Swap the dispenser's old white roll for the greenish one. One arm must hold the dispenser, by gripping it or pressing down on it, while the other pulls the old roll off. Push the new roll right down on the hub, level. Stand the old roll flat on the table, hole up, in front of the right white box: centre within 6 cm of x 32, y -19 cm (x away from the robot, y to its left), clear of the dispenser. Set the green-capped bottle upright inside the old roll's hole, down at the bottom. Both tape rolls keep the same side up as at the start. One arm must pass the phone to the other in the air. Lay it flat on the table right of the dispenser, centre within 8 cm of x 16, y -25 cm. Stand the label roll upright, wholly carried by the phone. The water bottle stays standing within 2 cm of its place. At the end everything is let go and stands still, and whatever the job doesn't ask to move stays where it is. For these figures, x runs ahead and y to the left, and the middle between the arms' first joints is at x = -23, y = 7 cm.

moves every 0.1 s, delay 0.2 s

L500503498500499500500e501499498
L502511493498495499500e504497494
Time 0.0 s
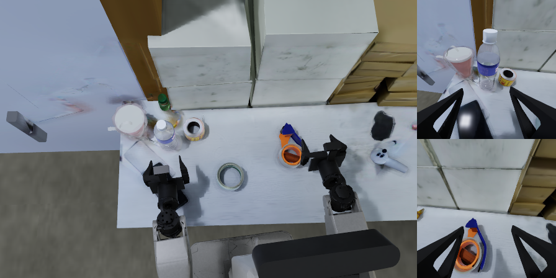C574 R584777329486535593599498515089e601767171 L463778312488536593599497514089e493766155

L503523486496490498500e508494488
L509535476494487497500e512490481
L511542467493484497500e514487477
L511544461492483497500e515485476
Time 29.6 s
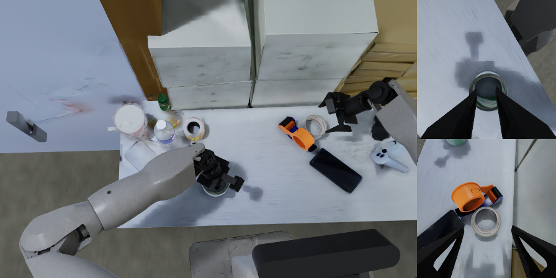C574 R595790349443582490484500599089e670731256 L508799296529594483450500414035e405723245

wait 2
R496500496501496500494
R493500493501492501494
R484499485502482501500
R477500479504475501500
R470499475504471502500
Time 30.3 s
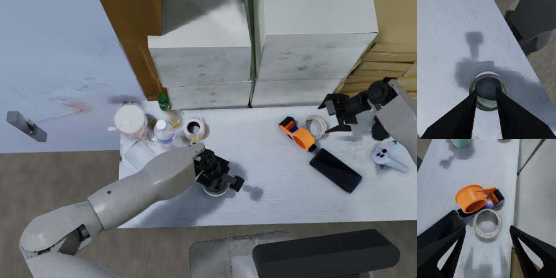C574 R594789347443581487476499597083e670731257 L508799296529594483450500414035e405723245

R468498474504470503500
R473502480504475502500
R478505485504480502500
R486513492502488501500
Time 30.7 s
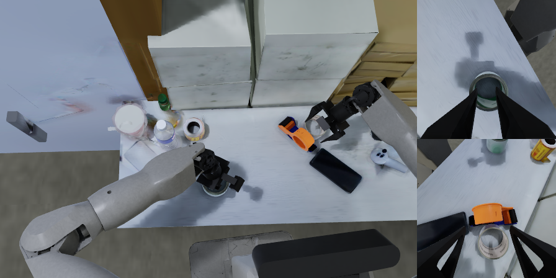C574 R585790337450581470441494581083e667732260 L508799296529594483450500414035e405723245

R492519497500495501500e495500507
R495520500e497498507
R499516503
R500511506
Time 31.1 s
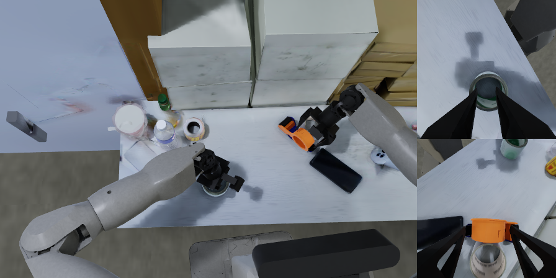C574 R580796333454581464430492571083e663734263 L508799296529594483450500414035e405723245

R499512504
R497511502
R497509501
R498507500e500498503
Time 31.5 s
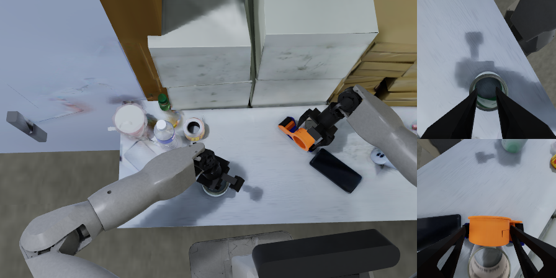C574 R580800334454581464430492571083e663734264 L508799296529594483450500414035e405723245

R498504499e501497503
hold
R501499503
R500499502
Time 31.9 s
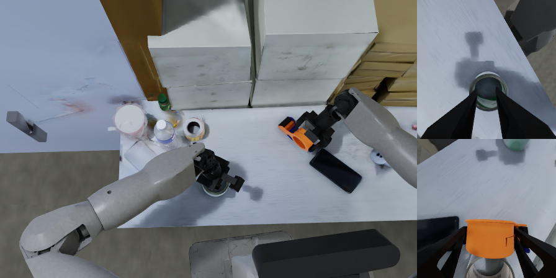C574 R579803333455581463429492570083e662735264 L508799296529594483450500414035e405723245

hold
hold
hold
R500500501501500500460
R500500501501500500460
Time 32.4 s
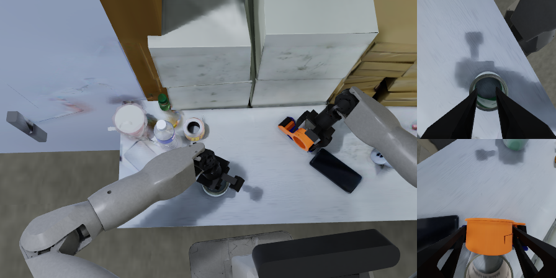C574 R579802334454581464430492570083e662735264 L508799296529594483450500414035e405723245

R500500500500500500460
R500500500500500500460
R500500500500500500460
hold
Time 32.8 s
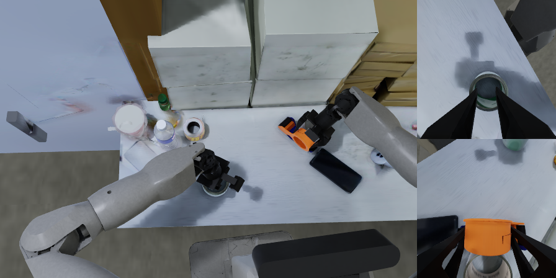C574 R579802334454581464430491571075e662735264 L508799296529594483450500414035e405723245

hold
R499498499
R498495498
R496493495503499497490
R494491493506499495490
R491493491512498491490
R491497490517497487490
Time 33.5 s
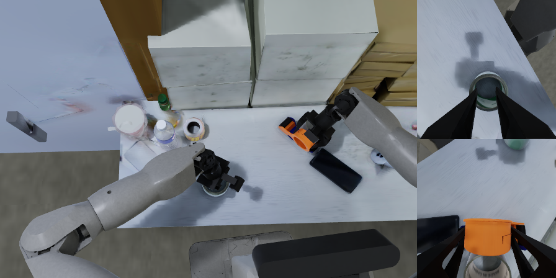C574 R579801333457584466429491570075e663734264 L508799296529594483450500414035e405723245

R490498489519496485490
R488499487518496485490
R487499488519496486490
R487500489519496486490
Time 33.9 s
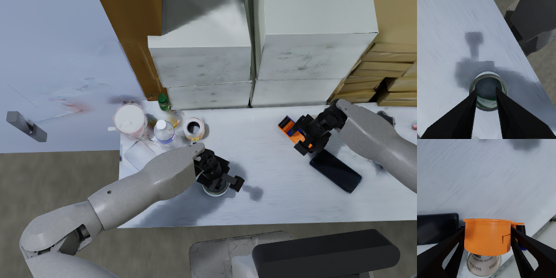C574 R576800330475596487424490565075e666732262 L508799296529594483450500414035e405723245

R488501489519496486490
R488502490519496485490
R486501492519496486490
R484500493519496486490
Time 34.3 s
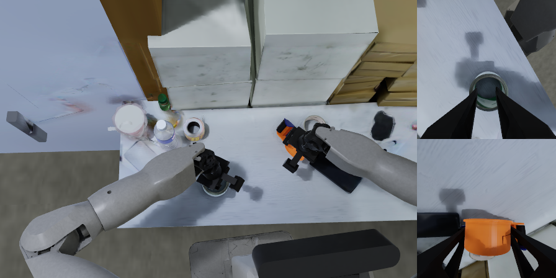C574 R574802326498599513419491558075e666733261 L508799296529594483450500414035e405723245

R487502494520496486490
R488503496520496486490
R489505496519497486490
R490506497518497487490
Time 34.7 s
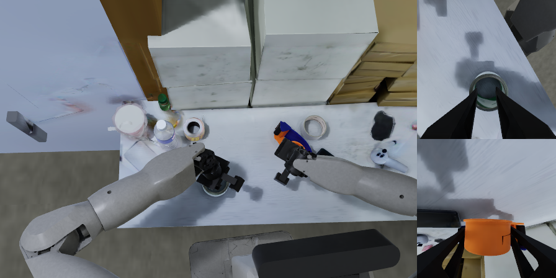C574 R572804324519590540414495551075e661738262 L508799296529594483450500414035e405723245

R490507499514497491490
R494507500509499494490
R496505502505500498490
R497506501
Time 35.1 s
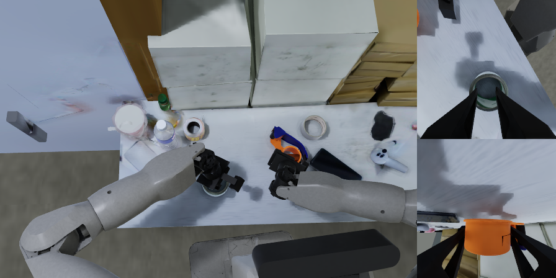C574 R569807321530575559411500545075e655743262 L508799296529594483450500414035e405723245

R498506500
R498505500
R497502500
R497500500
